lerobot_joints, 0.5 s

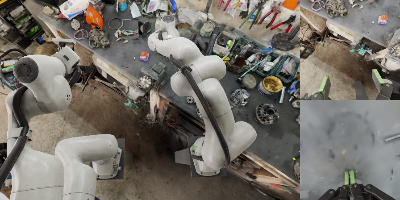R joints 33 52 -20 -83 21 131 -32, 683 -88 13, -1 0 -100, 64 -77 0, 5. L joints 5 -63 5 -160 0 127 11, 354 354 401, 50 -1 -87, -2 -100 0, 87. Camera -45 32 1088, 33 0 -94, -3 -100 -1
{"right_j1.pos": 33.3, "right_j2.pos": 51.5, "right_j3.pos": -20.0, "right_j4.pos": -83.0, "right_j5.pos": 20.6, "right_j6.pos": 130.7, "right_j7.pos": -31.8, "right_grip.pos": 5, "left_j1.pos": 5.0, "left_j2.pos": -62.8, "left_j3.pos": 5.1, "left_j4.pos": -160.1, "left_j5.pos": -0.2, "left_j6.pos": 127.0, "left_j7.pos": 10.9, "left_grip.pos": 100}

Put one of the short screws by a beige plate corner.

{"right_j1.pos": 33.5, "right_j2.pos": 48.0, "right_j3.pos": -20.3, "right_j4.pos": -84.2, "right_j5.pos": 19.2, "right_j6.pos": 128.5, "right_j7.pos": -31.2, "right_grip.pos": 0, "left_j1.pos": 5.0, "left_j2.pos": -62.8, "left_j3.pos": 5.1, "left_j4.pos": -160.1, "left_j5.pos": -0.2, "left_j6.pos": 127.0, "left_j7.pos": 10.9, "left_grip.pos": 100}
